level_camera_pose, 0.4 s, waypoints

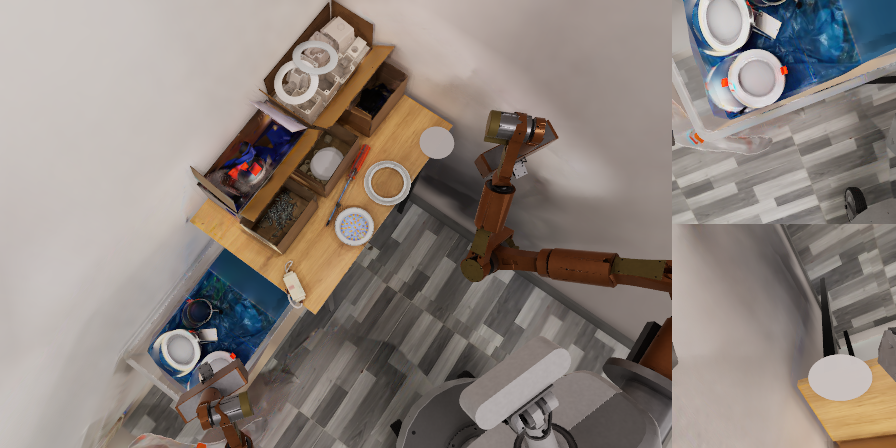R 385 1132 431, 10 98 17, -89 17 -42, 84. L -303 1304 -65, -16 96 22, 84 2 54, 84. Camera 1295, -1 97 24, 100 1 0
R596783358510598517411517458084 L424826234484596522584502554084

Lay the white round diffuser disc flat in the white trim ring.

R586803368508588547446543428083
